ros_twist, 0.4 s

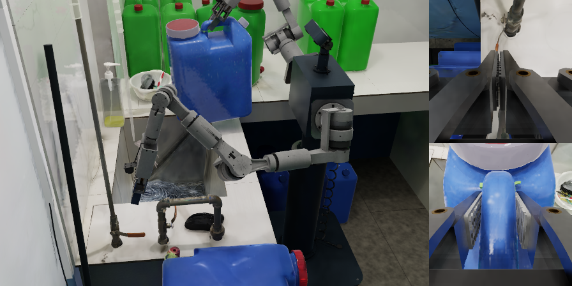R 366 -158 468, 61 8 -79, 14 -99 1, 27. L 657 506 187, 29 11 -95, 2 -99 -11, 1. Camera 533 1560 1096, -9 -82 -56, -99 11 0

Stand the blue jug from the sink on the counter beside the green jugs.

right_twist: {linear: {x: -0.024, y: -0.200, z: 0.028}, angular: {x: -0.03, y: -0.15, z: -0.19}}
right_gripper: {position: 0.000}
left_twist: {linear: {x: 0.000, y: 0.000, z: 0.000}, angular: {x: 0.00, y: 0.00, z: 0.00}}
left_gripper: {position: 0.001}
